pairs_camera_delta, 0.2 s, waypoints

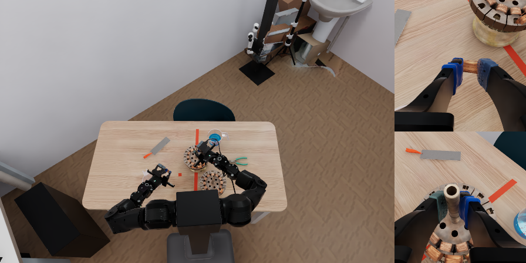R -5 106 1291, -63 -24 74, 66 -67 34, 14. L -159 218 1290, 44 -35 83, 86 44 -27, 18. Camera 1370, -2 -48 -88

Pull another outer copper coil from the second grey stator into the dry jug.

R: position x=-10 y=-24 z=-22 rotation rx=+4.6 ry=+0.8 rz=+10.9 grip=-14 | L: position x=-39 y=+14 z=-1 rotation rx=-1.5 ry=-0.5 rz=+2.1 grip=-18
